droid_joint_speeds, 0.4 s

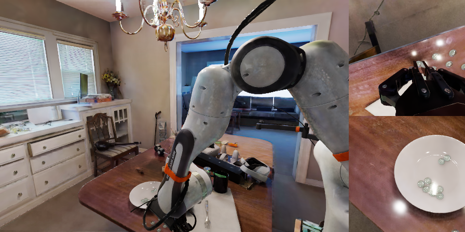R joints 29 32 -14 -138 30 168 87, 457 71 24, -1 -1 -100, 98 -18 0, 17. Camera 123 515 621, 61 -77 -20, -78 -62 0

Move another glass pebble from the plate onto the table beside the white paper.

[-0.03, 0.04, 0.03, 0.02, 0.01, 0.02, -0.01, 1.00]
